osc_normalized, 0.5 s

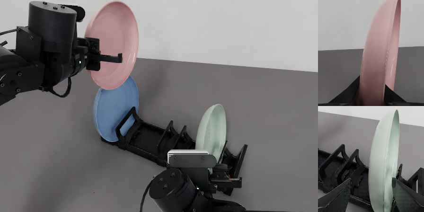R 282 -72 137, 93 -1 -38, 4 -99 13, 51. L 401 177 326, 92 0 -40, -1 -100 -2, 10. Camera -45 -35 632, 69 10 -71, 15 -99 0

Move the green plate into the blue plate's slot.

[-0.191, -0.014, 0.076, 0.006, 0.007, 0.041, -0.20, -0.090, -0.290, -0.187, -0.043, -0.007, -0.001, 1.00]
